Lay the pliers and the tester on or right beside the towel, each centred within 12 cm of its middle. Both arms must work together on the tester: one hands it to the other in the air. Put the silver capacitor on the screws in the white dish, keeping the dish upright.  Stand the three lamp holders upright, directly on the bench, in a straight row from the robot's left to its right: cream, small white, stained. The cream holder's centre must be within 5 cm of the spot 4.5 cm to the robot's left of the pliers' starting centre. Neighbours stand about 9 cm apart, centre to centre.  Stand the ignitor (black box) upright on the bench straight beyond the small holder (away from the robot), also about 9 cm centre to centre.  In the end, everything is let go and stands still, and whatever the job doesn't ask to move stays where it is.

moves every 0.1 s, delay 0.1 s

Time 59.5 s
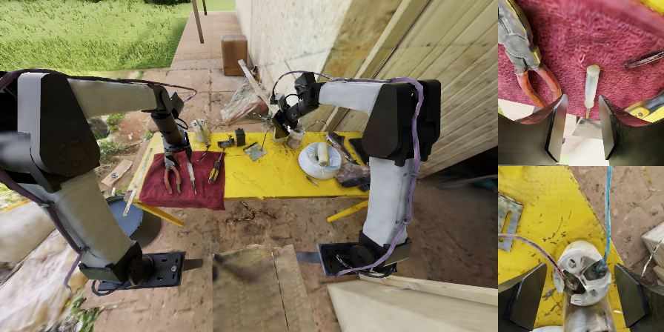C557 R534614373447579529549501587082 L433616328496600497592505538038

L509472501504500495500
L509475501504500495500
L508485500502500496500
L507495498499500497500
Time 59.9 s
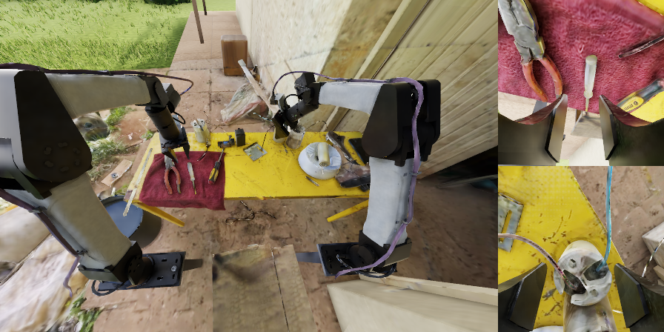C557 R534615373447579529549501587082 L434609329497600502592502538038

L506502498498500498500
L505504498
L503505500
L501505501
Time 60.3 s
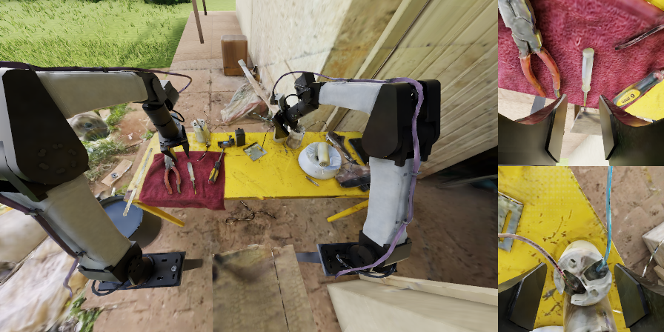C557 R534615373447579529549501587082 L435608329499600501592500538038

L501505501
L501505501
L500505501
L500505501
L500504501
L500504501
L500504501
L500502501
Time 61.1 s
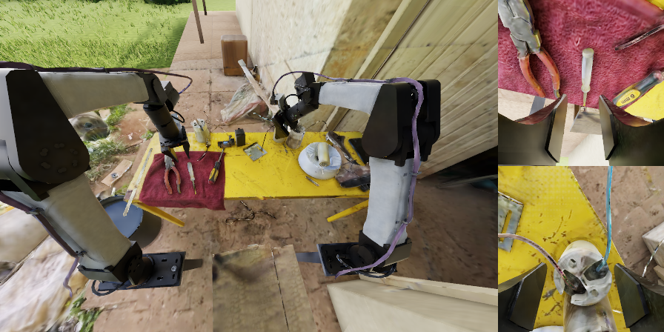C557 R534615373447579529549501587082 L435609328499600500592501538038

hold
hold
hold
R500499501500500500460 L505499505503505499500
R500499501500500500460 L509498509505510497500
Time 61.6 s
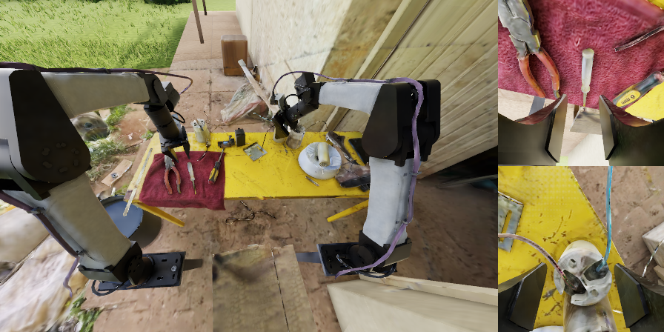C557 R534615373447579529549501587067 L435609329500600500592500538038

R500499500500500500460 L515496513508516496530
R500499500500500500460 L519493517511521495530
R500499500500500500460 L522491520513524494518
R500499500500500500460 L522488522514526493500
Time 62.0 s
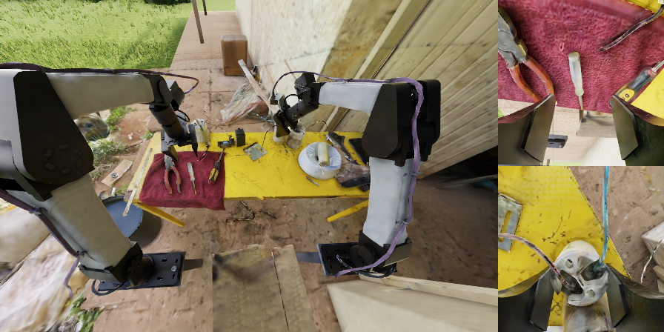C557 R534615373447579529549501587057 L440609332503600506597496523068

R499494500 L522486524515526492500
R498489501 L522484526516526492500
R496478501 L523483526517527492500
R494467502 L525483526517527492500
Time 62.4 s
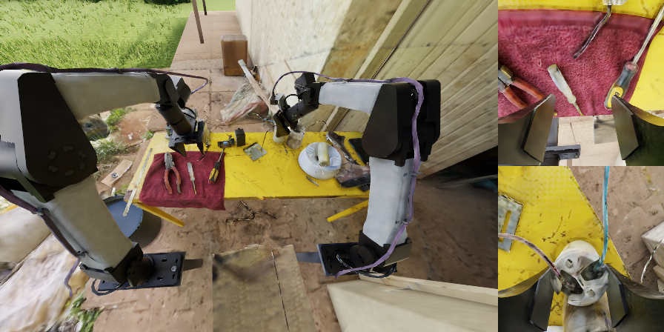C557 R534614373447580528549502587057 L446608336512598513599488500068

R490459499 L525482526517527492500
R487457494 L525481527518527492500
R485466476499498501490 L524482527517527492500
R484467464500497501490 L524483526517526492500
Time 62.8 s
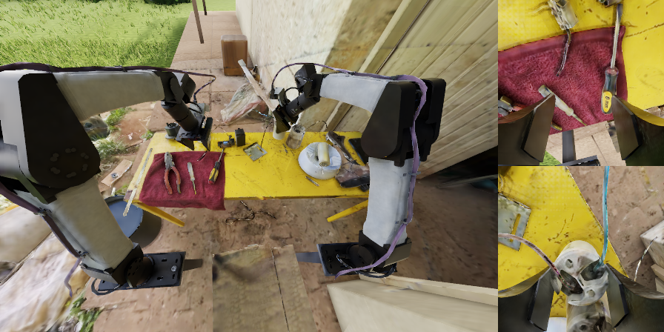C557 R532609372447581527548503587057 L453606341522595521595484475068

R487466467502498501490 L519486522514521493500
R487468465504498502490 L519489521513520494500
R487473466505498502490 L519490520512520494500
R489479468505499502490 L519490520512519494500
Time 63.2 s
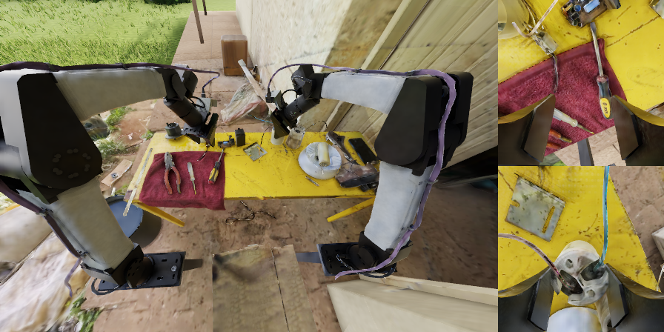C557 R529606358447582522545505589057 L458603345531592525588482457068

R486480470506498503490 L520489520513520493500
R484479472507498503490 L521488521513521493500
R485478475508499504490 L520488521513519493500
R484478473508499504490 L521488521513520493500
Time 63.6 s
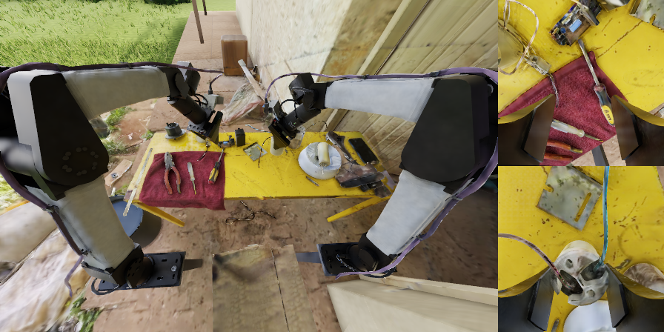C557 R526606345447583518542507591057 L462602349539588526579482442068

R484479472508499504490 L522488519513521493500
R486480475507499504490 L520488519513519494500
R485481473507499504490 L521488519513520493500
R485482472507499504490 L522488519514521493500
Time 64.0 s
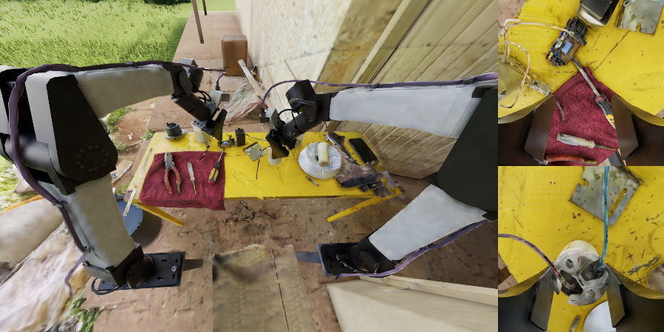C557 R522606331447583517538506592057 L468601353548584525567484427068

R486484473506499504490 L520488519513520493500
R485485472506499504490 L521488518513520493500
R484487472506499504490 L522487519514521492500
R486488475506500504490 L521488516513520493500
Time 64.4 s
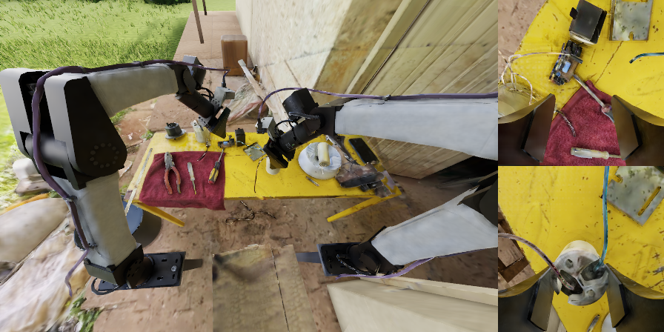C557 R519606319446583514534506594057 L472599358555580524553488416068

R486492478506500504490 L521488515512520493500
R487495483506501504490 L521489514512520493500
R488497486506501504490 L519489512510519494500
R490494493506501505490 L514492506507515495500
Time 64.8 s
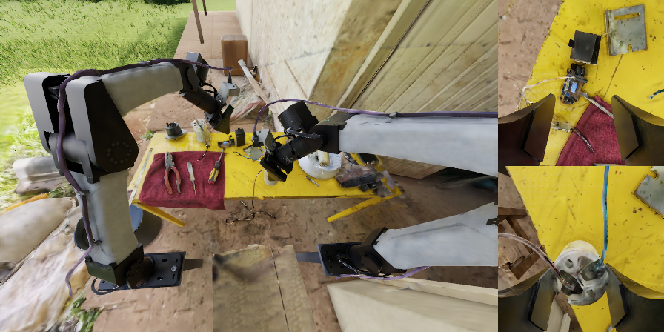C557 R517609310447584513532506594057 L477598362562575523541495409068

R491495501506502505490 L513498503505513496500
R492495507507502506490 L513503501504511496500
R491497507506502505490 L513505502504510496500
R492497506506501505490 L512504502504509496500
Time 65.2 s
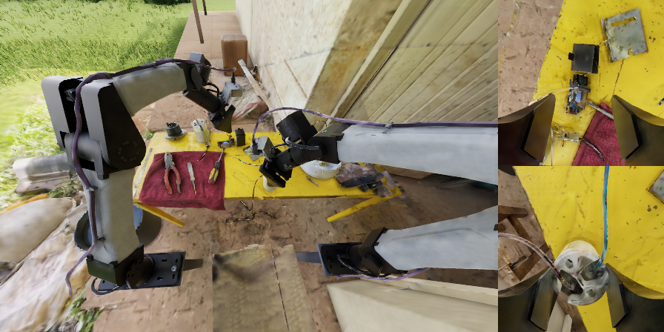C557 R517612308446583514533505594057 L479599363565574520533496406068

R491497506505501505490 L512502504505508496500
R492498506505501504490 L511501506505507496500
R492499505505501504490 L512501507506507495500
R492500505504501504490 L512501509506507495500
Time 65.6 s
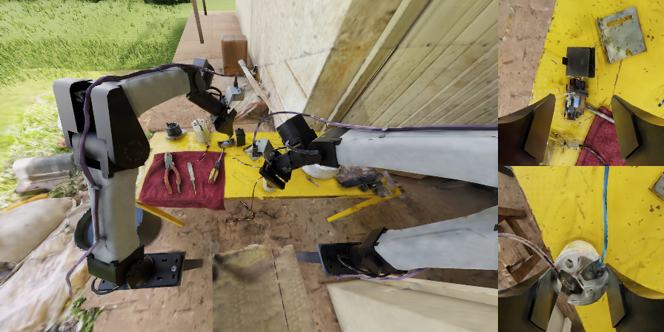C557 R517614308446582515533504594057 L481602363566573517529496404068

R492499505504501504490 L510498508506506495500
R492496506504501503490 L509496507506505496500
R492495506504501503490 L508494507506505496500
R493496505503501503490 L507493507505504496500
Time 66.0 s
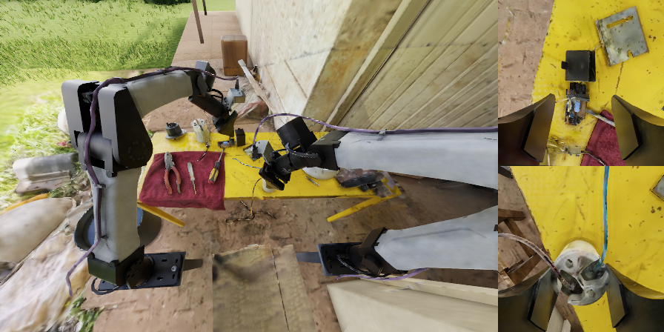C557 R516614308445582516533504594057 L482603363567573517527497404068

R494496505503501503490 L507493506505504496500
R494496505503501503490 L506493506505504496500
R495496504502501502490 L505494505504503497500
R496496503 L504496504503502498500
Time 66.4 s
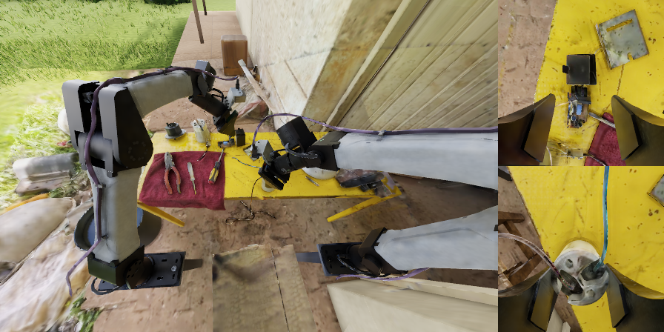C557 R515614309444581517533503594057 L483602364569571517525499403068

R498497502 L502497503
R499498502
R499498502
R499498501
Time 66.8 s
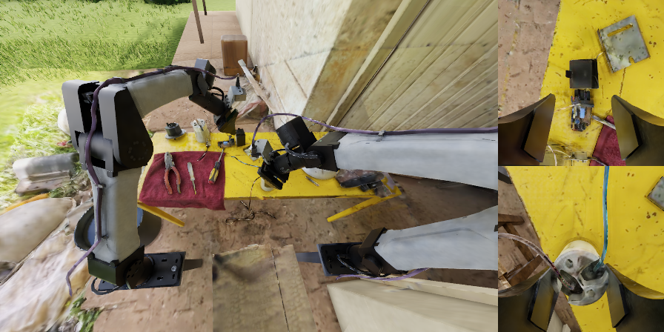C557 R515614309444581518534503594057 L484601365570570517524501403068

R500498501
R499498501
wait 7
R498501505 L508510502500497500500
R497503508 L516520505500495500500
R497503508 L520534506499495500500
R498504507 L519547505498495501500
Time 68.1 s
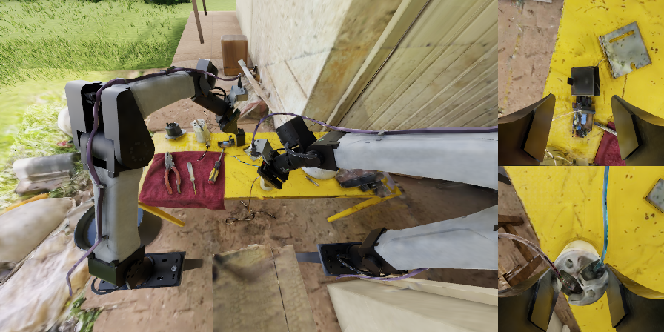C557 R515614310444581518534502594057 L488603366571568519524502403068

R499503505 L509542504498495502500
R499502505501499500518 L500528504499495503500
R499502504501499500518 L496511506500496502500
R499502504501499501516 L495504505501496502500
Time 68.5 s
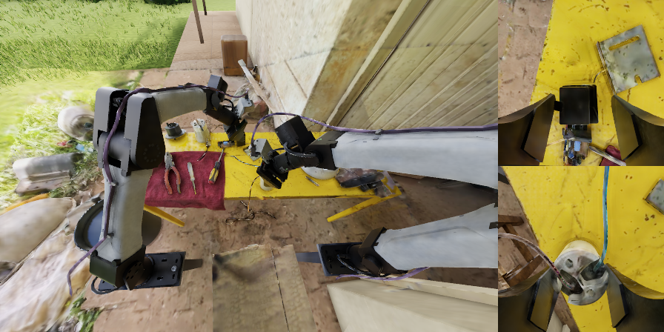C557 R514613311443580519534502594072 L492613366571568518525500403068

R501505502 L495504503500496502500
R503507498 L495505503500497502500
R503507497 L495505502500497502500
R503505497 L495505501500497502500
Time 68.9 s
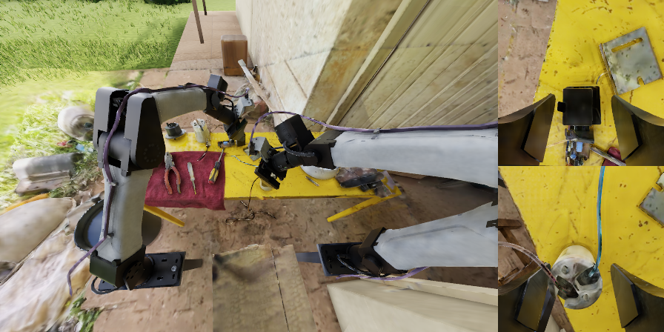C557 R513614312443580519533501594073 L492612367570568519526500403068

R503503497 L496505500499498502500
R502503496 L496504499
R504494496 L498501500
R505485495
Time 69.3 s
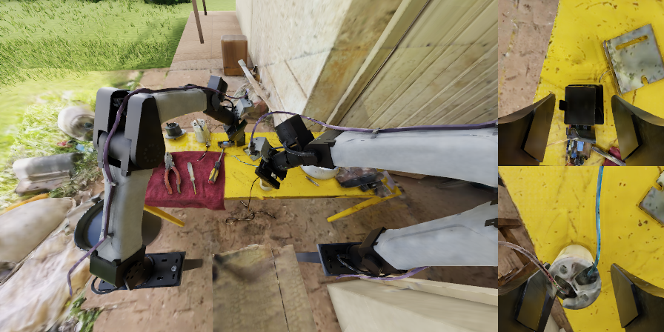C557 R513614312442579519533501594073 L491614367569569520528501404068

R508473494
R508463494
R507457495
R506465495
